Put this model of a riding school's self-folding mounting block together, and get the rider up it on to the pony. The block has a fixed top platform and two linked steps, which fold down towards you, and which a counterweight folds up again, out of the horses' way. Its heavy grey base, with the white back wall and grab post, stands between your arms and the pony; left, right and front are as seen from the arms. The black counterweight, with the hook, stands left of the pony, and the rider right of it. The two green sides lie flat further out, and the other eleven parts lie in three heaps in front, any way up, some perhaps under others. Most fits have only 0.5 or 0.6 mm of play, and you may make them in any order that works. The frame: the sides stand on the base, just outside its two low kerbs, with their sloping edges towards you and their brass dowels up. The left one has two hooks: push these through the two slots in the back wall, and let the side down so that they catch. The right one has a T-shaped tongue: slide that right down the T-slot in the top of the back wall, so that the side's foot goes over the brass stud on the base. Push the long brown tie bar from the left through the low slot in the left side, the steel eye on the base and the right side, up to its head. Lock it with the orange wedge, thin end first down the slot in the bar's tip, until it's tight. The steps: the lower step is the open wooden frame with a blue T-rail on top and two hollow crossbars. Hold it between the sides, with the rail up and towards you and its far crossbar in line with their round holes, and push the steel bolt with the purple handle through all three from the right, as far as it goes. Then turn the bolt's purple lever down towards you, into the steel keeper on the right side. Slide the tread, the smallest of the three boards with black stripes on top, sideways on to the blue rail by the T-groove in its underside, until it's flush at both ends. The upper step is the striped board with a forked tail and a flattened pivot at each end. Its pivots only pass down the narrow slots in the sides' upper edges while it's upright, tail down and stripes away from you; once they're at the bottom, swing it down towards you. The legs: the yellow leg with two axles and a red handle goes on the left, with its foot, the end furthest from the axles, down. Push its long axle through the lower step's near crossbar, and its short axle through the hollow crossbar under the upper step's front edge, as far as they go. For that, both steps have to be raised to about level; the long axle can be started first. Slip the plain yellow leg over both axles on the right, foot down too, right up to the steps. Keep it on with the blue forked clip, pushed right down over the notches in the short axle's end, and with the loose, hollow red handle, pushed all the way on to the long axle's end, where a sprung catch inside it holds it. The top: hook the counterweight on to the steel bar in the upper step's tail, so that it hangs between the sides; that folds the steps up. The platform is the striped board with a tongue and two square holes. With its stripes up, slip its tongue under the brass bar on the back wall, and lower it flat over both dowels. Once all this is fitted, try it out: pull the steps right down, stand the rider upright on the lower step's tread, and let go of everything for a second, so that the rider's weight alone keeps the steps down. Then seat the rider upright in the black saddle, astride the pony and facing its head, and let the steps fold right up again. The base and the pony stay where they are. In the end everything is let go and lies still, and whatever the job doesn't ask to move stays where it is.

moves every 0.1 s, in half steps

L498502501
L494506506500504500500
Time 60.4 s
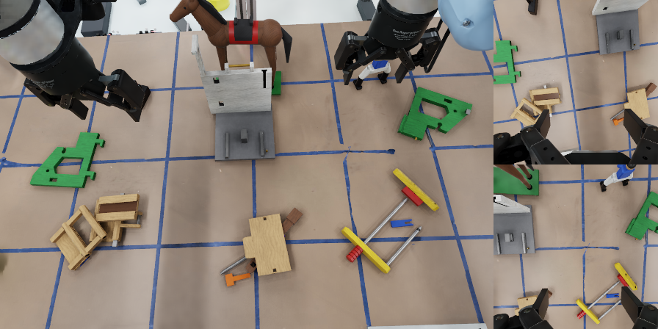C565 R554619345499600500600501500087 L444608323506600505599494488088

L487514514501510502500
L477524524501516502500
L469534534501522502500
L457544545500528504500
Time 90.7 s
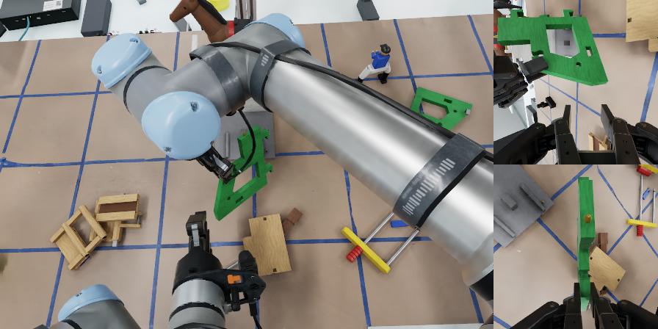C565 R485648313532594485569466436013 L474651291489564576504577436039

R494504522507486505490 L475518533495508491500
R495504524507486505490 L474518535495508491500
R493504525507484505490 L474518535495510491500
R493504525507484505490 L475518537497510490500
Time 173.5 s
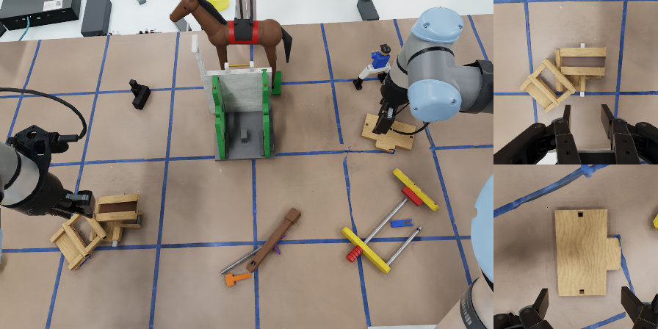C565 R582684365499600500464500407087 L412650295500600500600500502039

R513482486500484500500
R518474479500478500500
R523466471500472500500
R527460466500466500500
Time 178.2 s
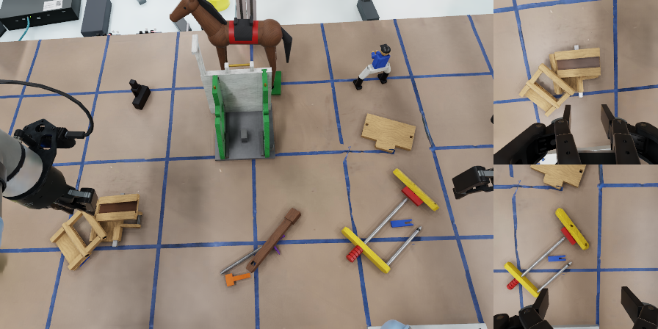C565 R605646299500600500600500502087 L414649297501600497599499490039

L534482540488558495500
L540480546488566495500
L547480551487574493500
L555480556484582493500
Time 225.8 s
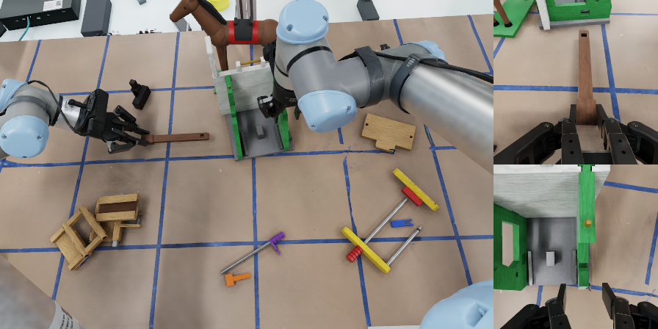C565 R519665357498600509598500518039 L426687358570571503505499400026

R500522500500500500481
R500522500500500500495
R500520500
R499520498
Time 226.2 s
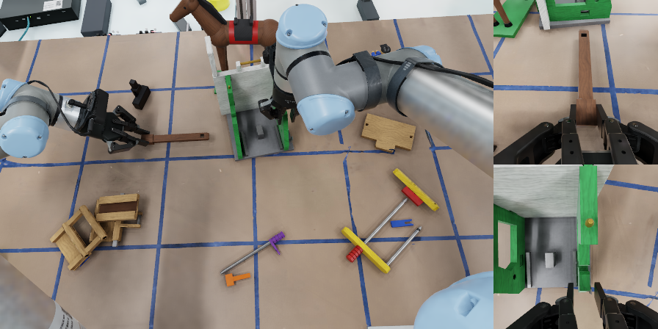C565 R519668357498600509598500518027 L426687358570571503505499400026

R501518497
R501516497
R501514497
R502512499
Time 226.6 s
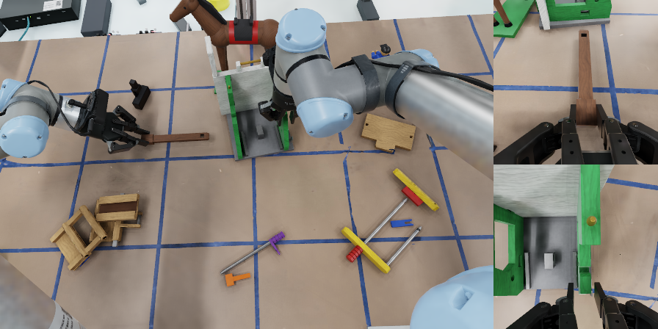C565 R519669357498600509598500518027 L426687358570571503505499400026

R502510499
R502510499
R502510499
R502510499
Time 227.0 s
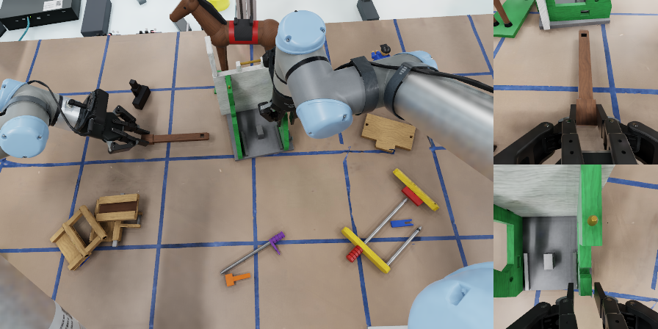C565 R519670357498600509598500518027 L426687358570571503505499400026

R502510499
R502510499
R502510499
R502510499
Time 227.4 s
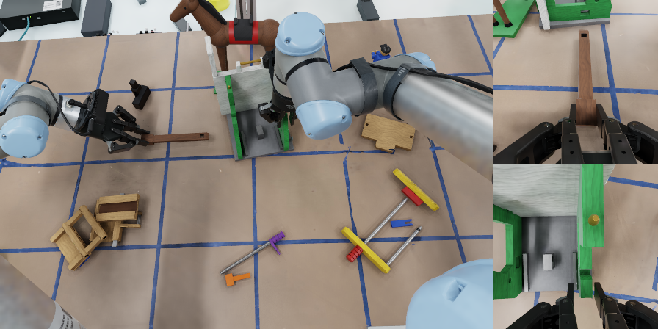C565 R519671357498600509598500518027 L426687358570571503505499400026

R502510499
R502512499
R502510499
R501508497
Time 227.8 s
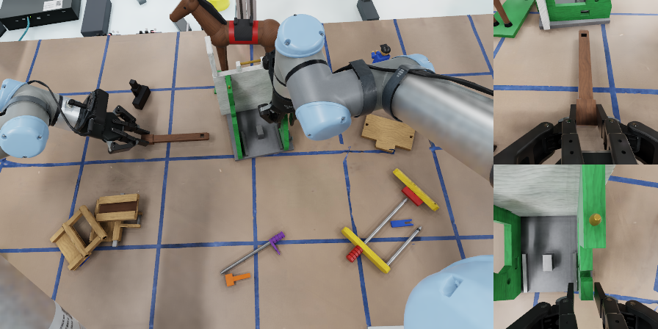C565 R519672358498600509598500518027 L426687358570571503505499400026

R501506497
R501504497
hold
hold
R502502499500500500472
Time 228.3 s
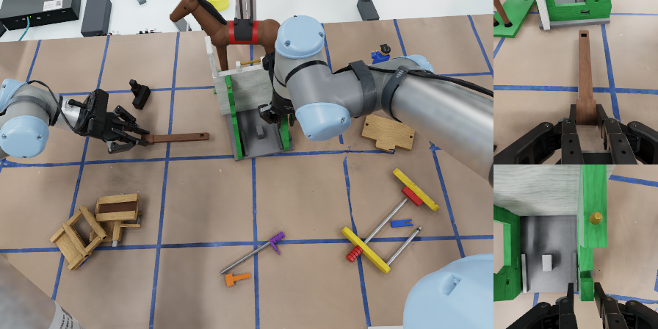C565 R519673357498600509598500518027 L426687358570571503505499400026

R502502499500500500472
R502500499500500500472
hold
R500500500500500500486
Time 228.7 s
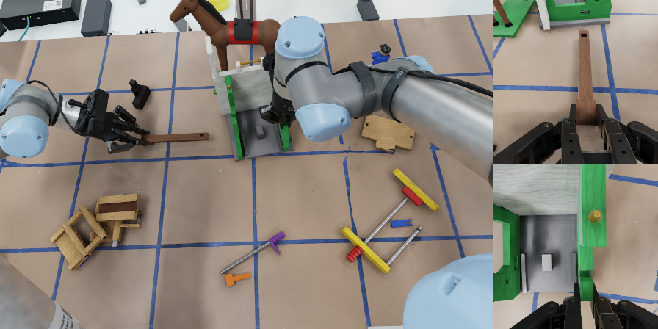C565 R519673357498600509598500518013 L426687358570571503505499400026

R500500500500500500486
R500500500500500500486
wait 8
R499500498
R496500498
R494500497500502500490
R494500497
R491500496
R491500496
R490500494500502500490
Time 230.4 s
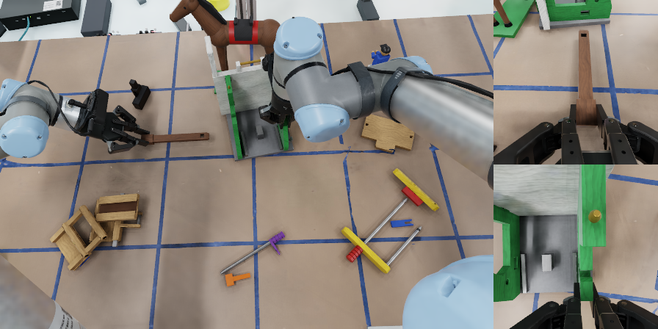C565 R519673357499600510599500517013 L426687358570571503505499400026

R488500495
R488500495
R488500495498502501490
R488500495
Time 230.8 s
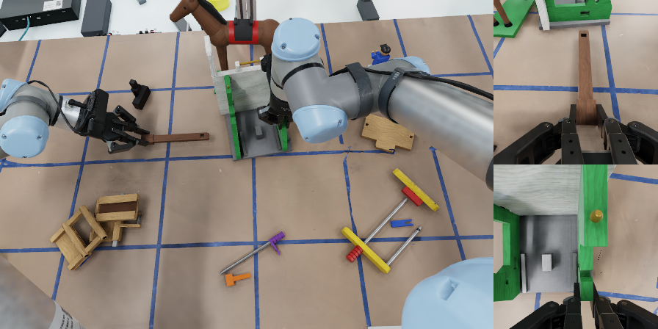C565 R518673357499600510599500516013 L426687358570571503505499400026

R488500495498504501490
R488500495
R489500497
R492500498
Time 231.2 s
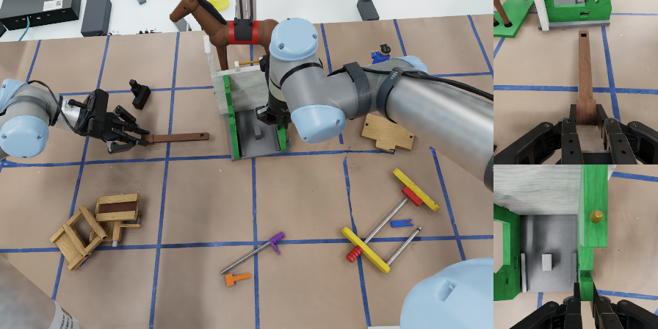C565 R517673356499600509599500515013 L426687358570571503505499400026

R494500497
R495500498
R495498498
R495500498
R495500498
R495500498
R495500498
R495500498
R496500500
R496500500
R496500500
R496500500
R492498498
R488498495500502500490
R483498494501504502490
R480498493501506502490
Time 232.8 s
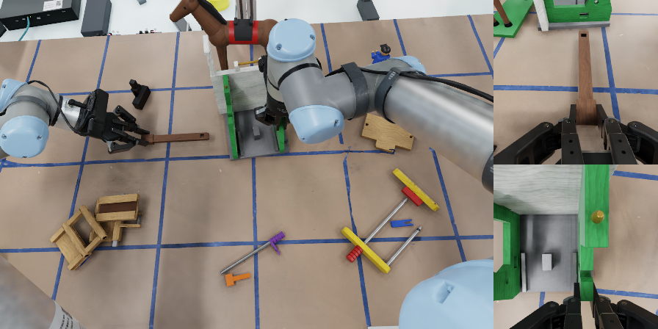C565 R516673356499600509599500513013 L426687358570571503505499400026

R479498491501506502490
R477498492500506500490
R477500492500506500490
R477500492500506500490
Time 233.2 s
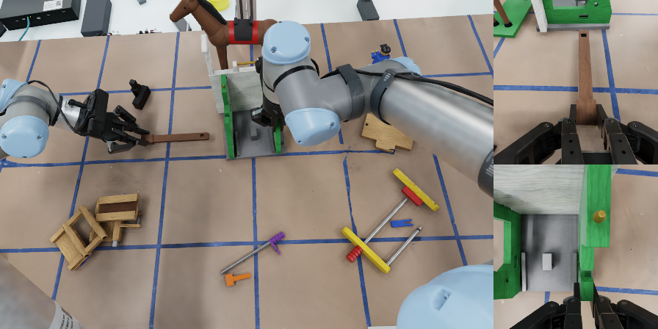C565 R514673355499600509599500511013 L426687358570571503505499400026

R477500492500506500490
R479498491500506500490
R483498494
R483498494501504502490
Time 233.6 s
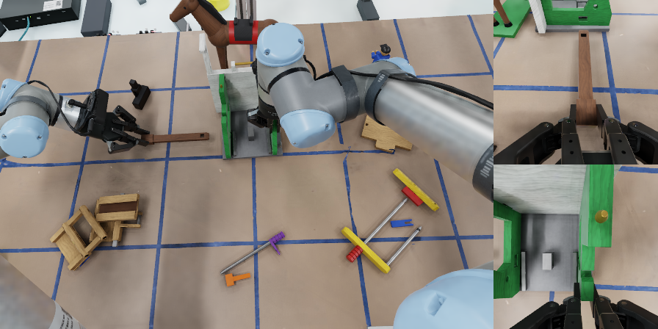C565 R512673354500600509600499508013 L426687358570571503505499400026

R484498495501504502490
R484498495
R484498495499504503490
R485500494
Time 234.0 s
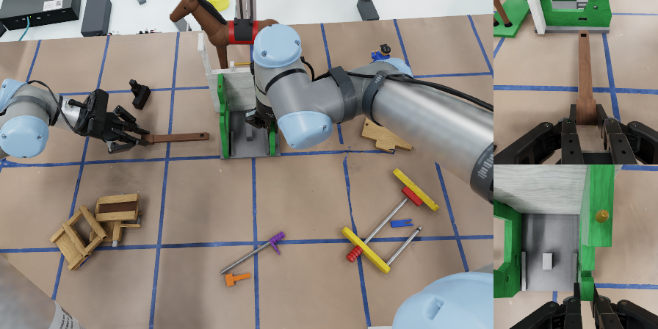C565 R511673354500600510600500506013 L426687358570571503505499400026

R485500494498504501490
R486498496
R486498496
R486498496500502500490
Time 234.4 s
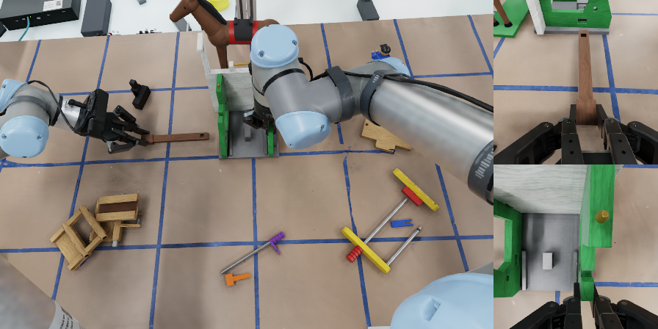C565 R509673353500600509600500505013 L426687358570571503505499400026

R486500496
R486500496500502500490
R488498495
R488498495501502502490
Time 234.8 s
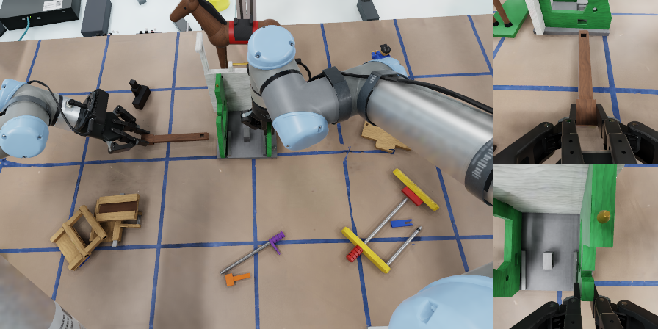C565 R509673353500600509600499504013 L426687358570571503505499400026

R488498495
R488498495501504502490
R488498495
R488498495
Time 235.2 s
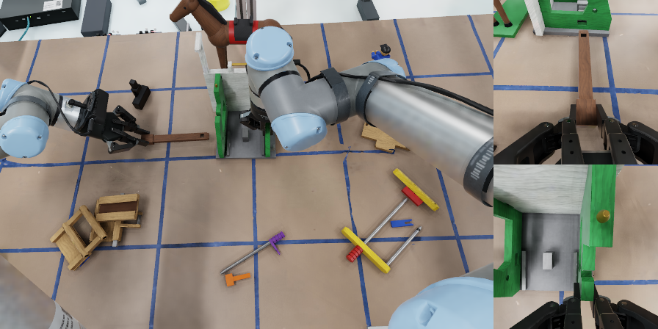C565 R508673352500600509600500503013 L426687358570571503505499400026

R489498497
R492498498
R492498498
R495498498
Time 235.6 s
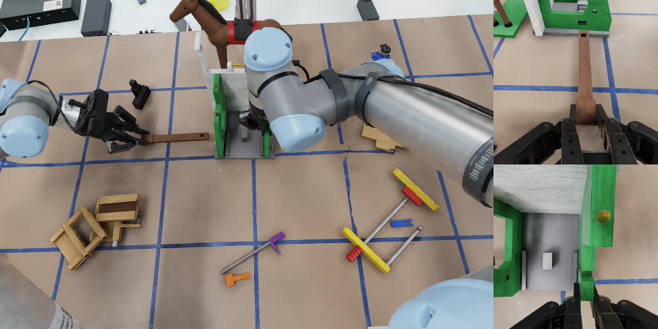C565 R507673352500600509600500502013 L426687358570571503505499400026

R495498498
R495498498
R496498500
R496498500
R496498500
R496498500
R496498500
R496498500
R496498500
R496498500
R496498500500496500490
R495498498
R495498498500492500490
R495498498500492500490
R495498498500492500490
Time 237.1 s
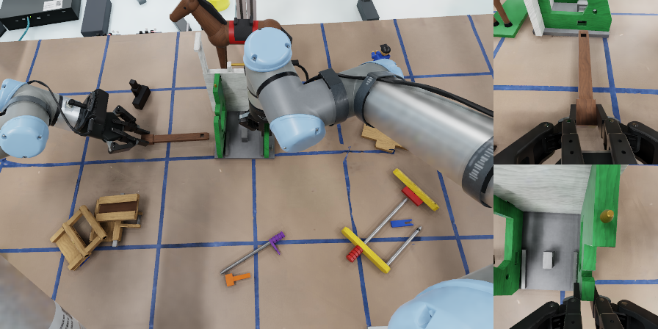C565 R507673352500600509600499504013 L426687358570571503505499400026

R495498498498492501490
R493498499498492501490
R493498499499494503490
R494498501
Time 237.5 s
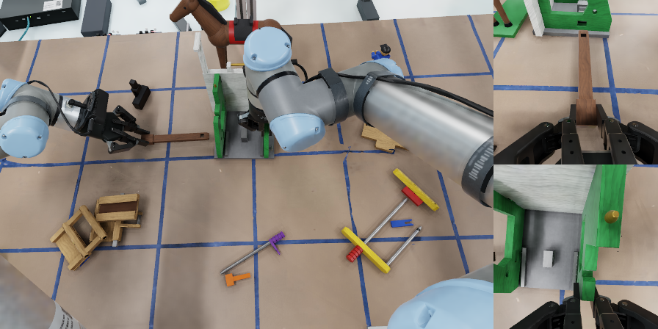C565 R507673352500600509600499507014 L426687358570571503505499400026

R496500500
R496498500
R496498500
hold
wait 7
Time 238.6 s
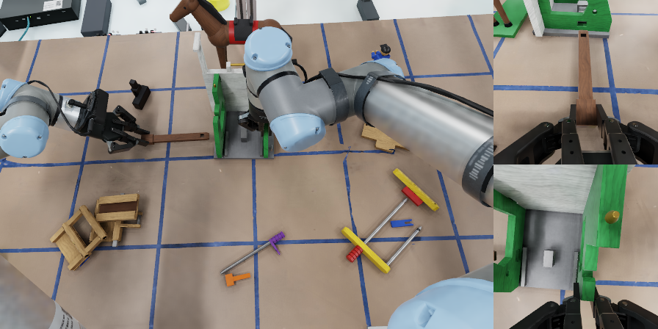C565 R507673352499600509600500507014 L426687358570571503505499400026

R496498500500498500531
R496498500500498500531
R497498499500498500531
R497498499500498500531
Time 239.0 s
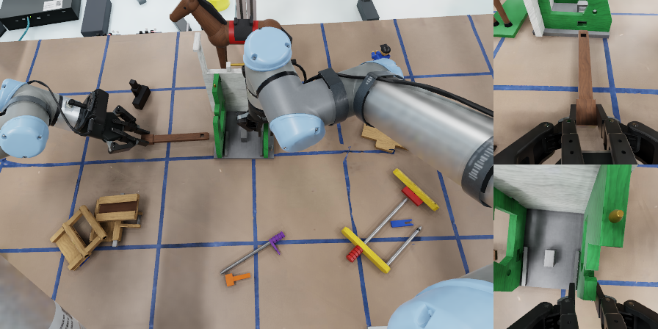C565 R506673352499600509600500508032 L426687358570571503505499400026

R498498501500500500520
R500498500500500500505
R499498503
R499498503
R499498503
hold
R500500500
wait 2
R500488500
R501476497
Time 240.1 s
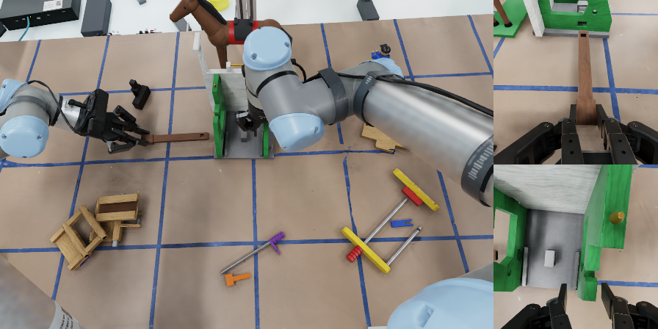C565 R506673352499600509600500508044 L426687358570571503505499400026

R501464497
R501458497
R501454497 L501500502
R500454496 L504500502
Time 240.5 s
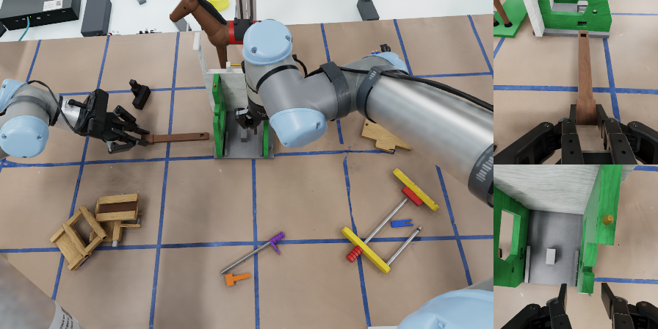C565 R507669352499600509600500508044 L426687358570571503505499400026

R500454496 L505500504498502501490
R498456497 L506500506
R499458498 L507502508
R499462498 L506502506498504501490
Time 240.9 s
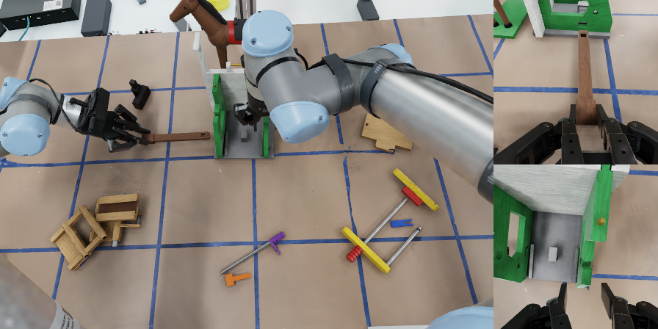C565 R506664351499600509600500508044 L427687358570571502504499400026

R499464498 L506502506
R501468497 L505502504
R501472497 L505502504
R501474497 L506502503
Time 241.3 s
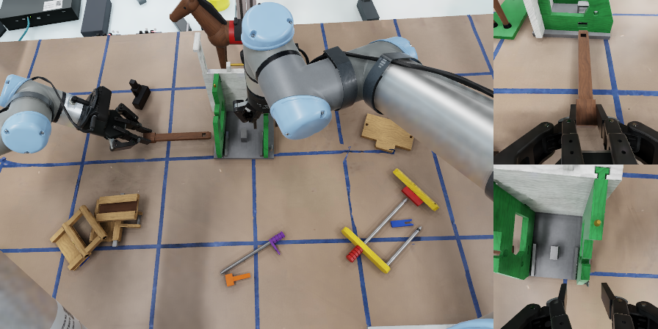C565 R506661351499600509600500508044 L428687359570571501503499400026

R499476498 L507502505500502500490
R499478498 L507502505499504498490
R499478498 L506502506
R500480500 L506502506
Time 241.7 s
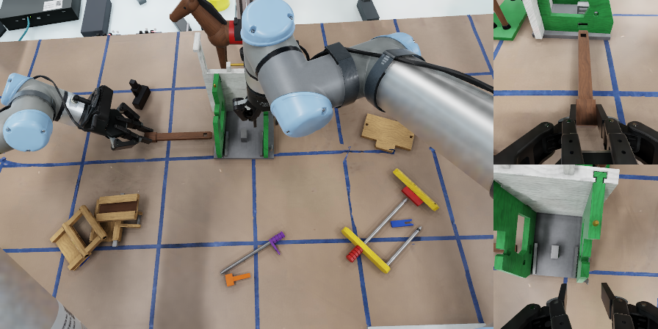C565 R506659351499600509600500508044 L428688359570571500502498400026

R500482500 L506500506
R500482500 L506500506
R500484500 L505500504500502500490
R500484500 L505500504
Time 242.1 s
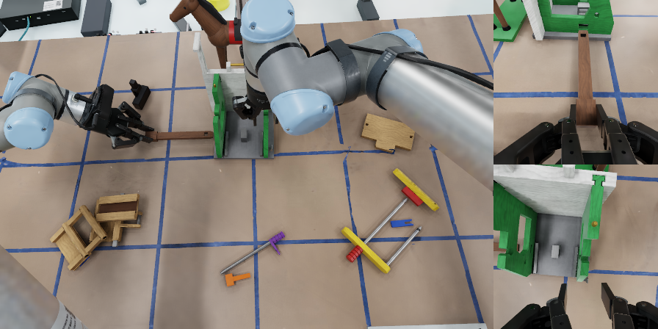C565 R506657351499600509600500508044 L429688360571571500502498400026

R500486500 L505502504
R500488500 L504502502
R500490500 L504502502500504500490
R500492500 L505502504
